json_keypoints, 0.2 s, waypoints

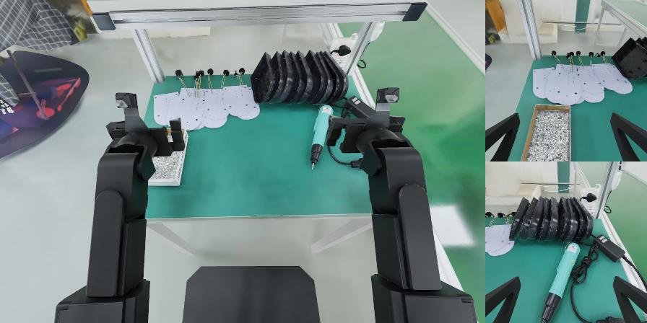R 555 -231 190, 92 -1 -39, 0 -100 1, 99. L 549 227 192, 93 0 -38, 0 -100 2, 99. Base. Camera 218 24 581, 50 1 -87, 0 -100 -1
{"right": {"points": [444.1, -230.3, 236.5, 555.0, -171.7, 189.4, 554.6, -291.0, 191.1]}, "left": {"points": [437.9, 227.5, 237.4, 549.3, 167.4, 193.3, 548.9, 286.4, 191.0]}, "base": [0.0, 0.0, 0.000]}

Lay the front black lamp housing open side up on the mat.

{"right": {"points": [444.0, -230.3, 236.4, 555.0, -171.7, 189.4, 554.5, -291.0, 191.0]}, "left": {"points": [437.8, 227.5, 237.5, 549.2, 167.4, 193.5, 548.8, 286.4, 191.2]}, "base": [15.7, -12.2, 0.000]}
